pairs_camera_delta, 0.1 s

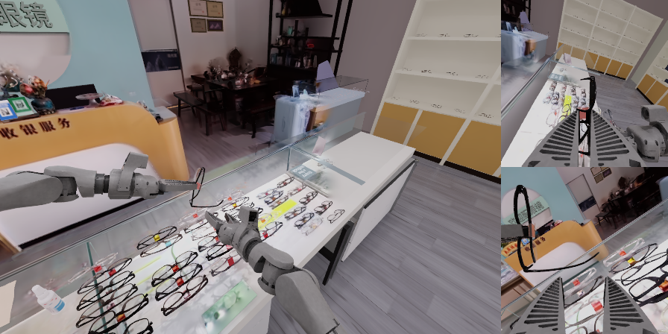R -124 181 754, -55 -19 81, 78 22 58, 74. L -204 65 703, 82 8 57, 55 16 -82, 17. Base. Camera 649, 0 -84 -55

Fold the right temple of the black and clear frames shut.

R: position x=-3 y=-7 z=+6 rotation rx=+0.2 ry=-0.1 rz=-0.2 grip=-1 | L: position x=+0 y=+0 z=+0 grip=-6 | base forward=+0 left=+0 turn_left=+0.0
